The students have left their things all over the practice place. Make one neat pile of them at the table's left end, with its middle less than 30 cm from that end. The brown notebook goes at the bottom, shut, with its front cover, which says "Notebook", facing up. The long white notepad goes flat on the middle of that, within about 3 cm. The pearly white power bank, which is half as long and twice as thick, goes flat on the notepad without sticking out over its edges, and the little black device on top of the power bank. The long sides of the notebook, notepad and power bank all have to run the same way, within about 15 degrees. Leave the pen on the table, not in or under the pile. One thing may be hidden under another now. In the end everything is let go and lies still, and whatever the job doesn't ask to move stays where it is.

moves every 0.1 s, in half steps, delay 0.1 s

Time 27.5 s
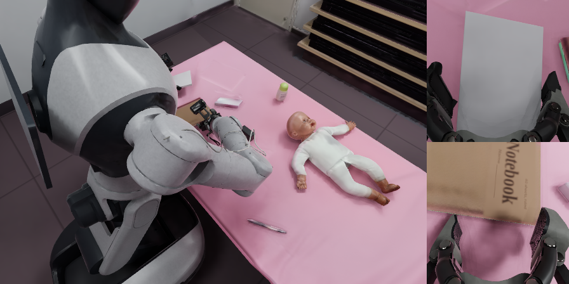C554 R486718447460556573576476560090e521645331 L452706500572552546548510413110e362607463

R467498543
R467498543
R467498543
R467498543
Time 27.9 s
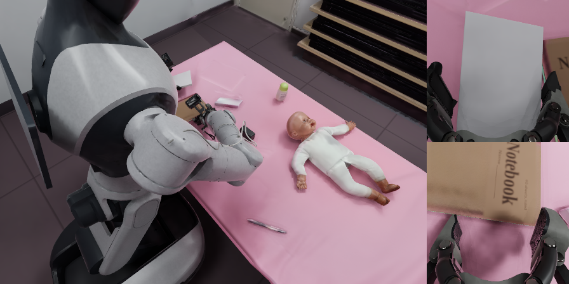C554 R481718455460555573576476560090e515645339 L452706500572552546548510413110e362607463

R467498543
R467498543
R467498543
R470498538
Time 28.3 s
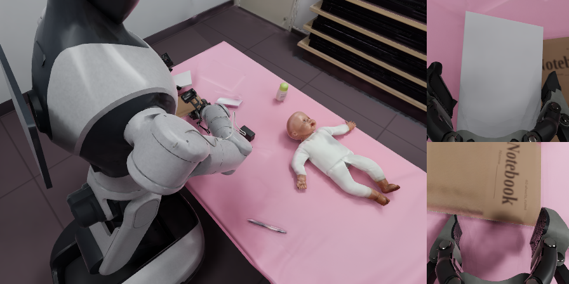C554 R475718464460555573577476560090e508644348 L452706500572552546548510413110e362607463

R472498534
R479498524
R484498516
R501486491
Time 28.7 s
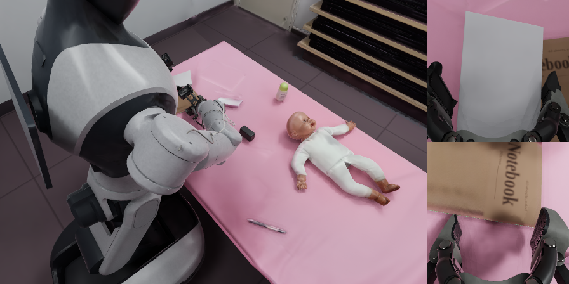C554 R471718469460555573577476560090e503643353 L452706500572552546548510413110e362607463

R518474469
R538466454
R548466450e558514428
R547466447e549510427 L507502486
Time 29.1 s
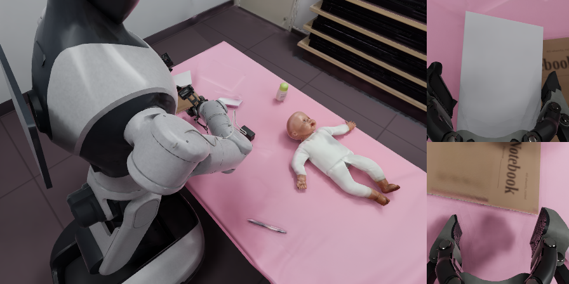C554 R474713463460556573576476561090e511644346 L452706500572552546548510413110e362607462

R546468446 L515504471
R544470445 L520506460
R543470447 L517508461497498501490
R540470455 L516506465
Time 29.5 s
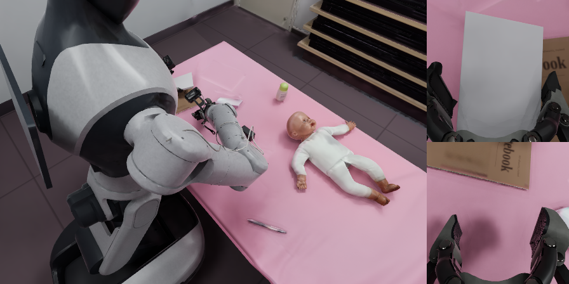C554 R483708452460556573576476560090e519645333 L455706495571552547549511413110e362609462

R535474463 L514504468
R527478470 L511504476
R522482478 L508504481
R518484483 L507504483
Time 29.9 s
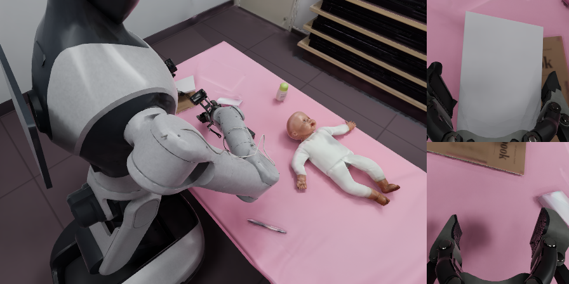C554 R488704445460556573576476560090e525643325 L457707490571553547549510414110e362612461

R514486486 L506502484
R513488487 L506502484
R512490489 L504502486
R511488491 L503502488
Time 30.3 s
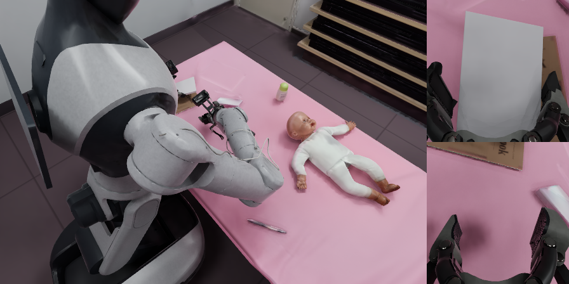C554 R491702442460556573576476560090e527642321 L458707488571553547549510414110e362613461

R508488491 L505502489
R508488491e500502486 L505504489498498499490
R509490494e499504487 L504502491
R504494498 L501502491
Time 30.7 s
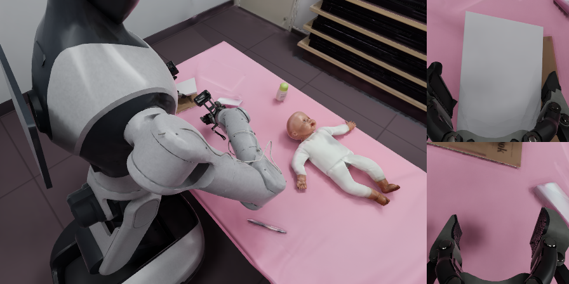C554 R493700440460556573576476560090e527642319 L459708487571552547550510414110e363614460

R501498498 L499502494
L499502494
L498502496
L498502496
hold
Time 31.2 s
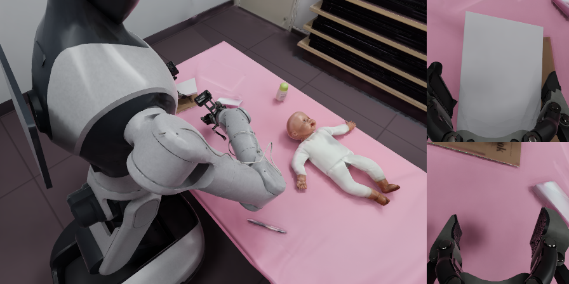C554 R493700440460556573576476560090e527642318 L459708486571552547550510414110e363614460

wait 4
R517494478499506502500 L501510498
R536488454496512502500 L501518496500496500490
R547490440495516504500 L501522496
R547488440495516504500 L503522495500496500490
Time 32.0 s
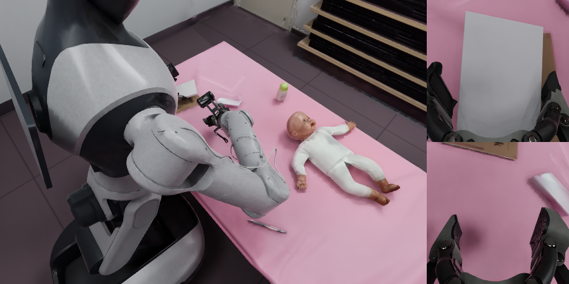C554 R497698434463556574579478557090e529641312 L459710485570553548551509415110e363616459

R548490439495514504500 L502524497502494501490
R547488440495514504500 L502522497
R549488441495516504500e499486434 L502518497500496500490
R547488440496516502500e494484433 L502514501
